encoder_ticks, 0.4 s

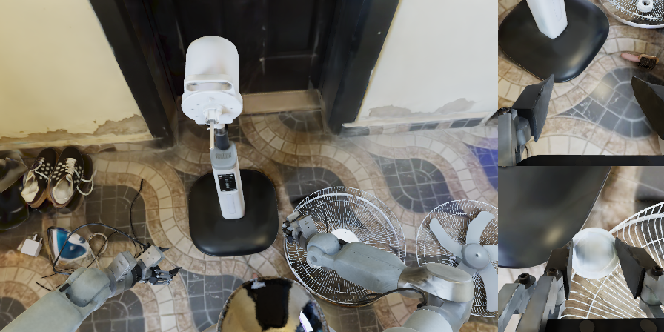R joints -24 50 -53 82 70 -18 24, 482 -122 107, 51 24 -82, 43 -90 0, 38. L joints 4 4 64 -120 -53 11 18, 334 247 347, 37 -52 -77, -82 -58 0, 69. Camera 45 19 1564, 43 -1 -91, -7 -100 -2
1777,2620,1443,2985,2844,1844,2320,38,2098,2094,2776,685,1448,2174,2255,69

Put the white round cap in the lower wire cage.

1772,2559,1455,2977,2855,1869,2275,0,2098,2094,2776,685,1448,2174,2255,69
